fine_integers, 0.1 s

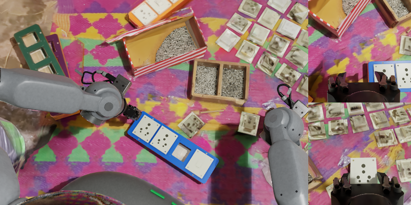R 617 -175 91, 41 -9 -91, -20 -98 1, 64. L 373 260 119, 28 0 -96, 0 -100 0, 70. Camera 118 -9 1304, 25 17 -95, 55 -83 0
61735,-17532,9130,30061,-2932,6573,6409,37277,26034,11882,31104,-13,4382,6967

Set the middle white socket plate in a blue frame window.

58645,-14942,10128,30265,-2391,6496,3886,37277,26034,11882,31111,-15,4382,6940
